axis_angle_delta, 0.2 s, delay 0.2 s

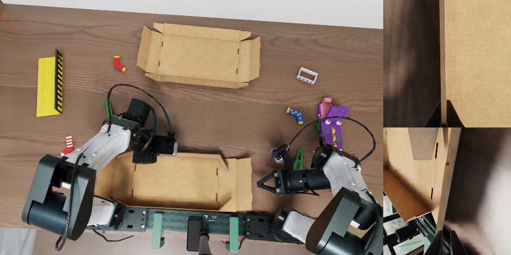R 125 -186 78, -6 75 -65, 17 -64 -75, 6. L 206 138 35, -3 -35 -94, -100 -1 4, 3. Camera 10 23 925, 31 1 -95, 6 -100 1

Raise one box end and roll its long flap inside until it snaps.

right position: 0.1 -0.4 -1.9; rotation: 0.05 0.63 -0.78 6.1; gripper: 0.6
left position: -1.7 0.5 -1.1; rotation: 0.45 0.89 -0.03 4.5; gripper: 0.0
